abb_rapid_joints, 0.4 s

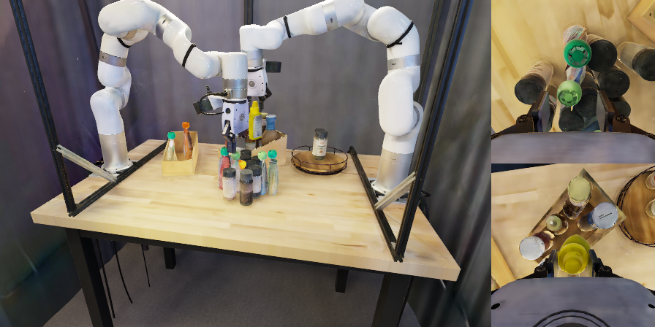R joints -31 13 25 83 -19 73 99, 132 -23 256, 20 -4 -98, -16 -99 1, 40. L joints 11 17 -25 74 9 58 -177, -103 6 170, 0 0 -100, 94 -34 0, 54. Camera -1010 -186 502, 91 16 -39, 17 -98 0
T_ROB_R: MoveAbsJ [-31.3,12.7,25.4,82.8,-19.2,73.1,98.6], vmax, fine, tool0;
T_ROB_R: g_MoveTo 40.4;
T_ROB_L: MoveAbsJ [11.3,17.3,-25.3,74.5,8.7,58.3,-176.9], vmax, fine, tool0;
T_ROB_L: g_MoveTo 53.5;

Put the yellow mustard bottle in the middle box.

T_ROB_R: MoveAbsJ [-31.3,13.6,24.7,78.4,-20.3,67.8,100.5], vmax, fine, tool0;
T_ROB_R: g_MoveTo 0.0;
T_ROB_L: MoveAbsJ [11.1,17.6,-25.1,73.2,8.9,56.7,-177.1], vmax, fine, tool0;
T_ROB_L: g_MoveTo 53.9;
